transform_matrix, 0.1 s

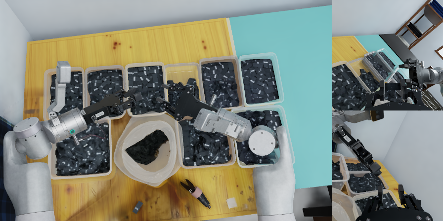R 532 -85 192, 59 81 -7, 74 -50 45, 29. L 544 -5 186, 34 -93 -14, -63 -33 71, 31. Camera 241 -43 1020, 29 -4 -96, -15 -99 0
right matrix: -0.333 0.736 0.589 0.532 0.317 -0.501 0.805 -0.085 0.888 0.454 -0.066 0.192; gripper: 0.029
left matrix: 0.702 -0.628 0.337 0.544 0.152 -0.329 -0.932 -0.005 0.696 0.705 -0.136 0.186; gripper: 0.031

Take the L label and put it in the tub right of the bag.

right matrix: -0.358 0.741 0.569 0.535 0.304 -0.483 0.821 -0.077 0.883 0.466 -0.052 0.193
left matrix: 0.699 -0.635 0.329 0.550 0.181 -0.287 -0.941 -0.014 0.692 0.717 -0.085 0.193; gripper: 0.024
